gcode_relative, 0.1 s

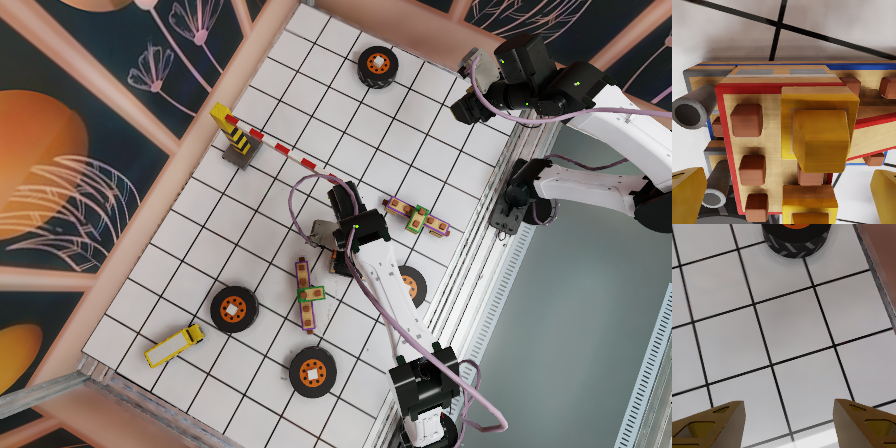R 240 -379 182, 54 -16 -83, -29 -96 0, 47. L 313 13 88, 2 0 -100, 23 -97 1, 82. Camera 302 123 924, 8 -16 -98, -89 -46 0

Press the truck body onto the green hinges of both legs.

T1 G91 G1 X0.0 Y0.0 Z0.0 A0.0 B0.0 C0.0 S47.3
T2 G91 G1 X-0.7 Y0.6 Z-5.4 A0.0 B0.2 C0.0 S83.0
